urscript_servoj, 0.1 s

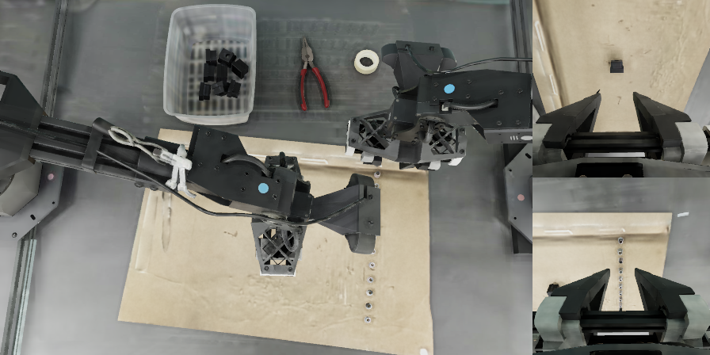R joints -8 -4 33 2 61 86, 31 -168 107, -2 1 -100, -7 -100 -1, 27. L joints -9 27 -13 0 76 -9, -75 -5 114, -1 0 -100, -100 0 1, 39. Camera -168 -18 788, 24 5 -97, 4 -100 -4
servoj([-0.1345, -0.0736, 0.5718, 0.0282, 1.0631, 1.5052]) # right
rq_move(147) # right
servoj([-0.1501, 0.4764, -0.2291, -0.0049, 1.3202, -0.1505]) # left
rq_move(98) # left

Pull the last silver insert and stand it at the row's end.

servoj([-0.1345, -0.0736, 0.5717, 0.0282, 1.0639, 1.5052]) # right
rq_move(142) # right
servoj([-0.1499, 0.4730, -0.2301, -0.0020, 1.3174, -0.1509]) # left
rq_move(93) # left
